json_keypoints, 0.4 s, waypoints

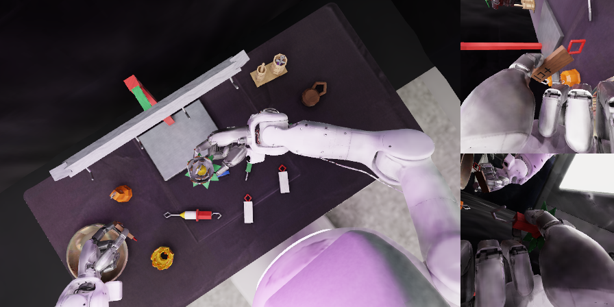R 433 65 201, -38 93 -1, -91 -37 21, 15, tips -47 -82 193, -45 -105 193, -27 -77 97, -7 -80 91, 11 -88 81. L 439 344 121, 9 -93 -36, 52 35 -78, 23, tips -47 79 192, -47 112 193, -27 77 97, -6 80 92, 12 87 83. Camera 379 24 1045, 6 -5 -100, -58 -81 0
{"right": {"points": [477.9, -46.1, 202.2, 448.4, 71.4, 197.5, 417.0, 58.7, 204.7], "thumb": [-46.8, -82.1, 192.6], "index": [-44.8, -105.1, 193.5], "middle": [-27.1, -77.3, 96.5], "ring": [-6.6, -79.8, 90.9], "little": [11.0, -87.8, 80.8]}, "left": {"points": [428.3, 455.5, 163.7, 449.9, 351.5, 104.0, 427.3, 336.5, 137.4], "thumb": [-46.9, 79.4, 192.1], "index": [-47.2, 111.9, 193.2], "middle": [-27.2, 77.1, 97.1], "ring": [-6.4, 80.3, 92.3], "little": [12.0, 87.4, 83.2]}}

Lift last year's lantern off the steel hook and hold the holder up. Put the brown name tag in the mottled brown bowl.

{"right": {"points": [477.9, -46.2, 202.4, 441.9, 68.7, 199.3, 423.8, 61.3, 203.4]}, "left": {"points": [434.3, 486.0, 190.6, 434.9, 407.6, 99.0, 420.5, 395.3, 112.4], "index": [-47.2, 111.8, 193.1]}}
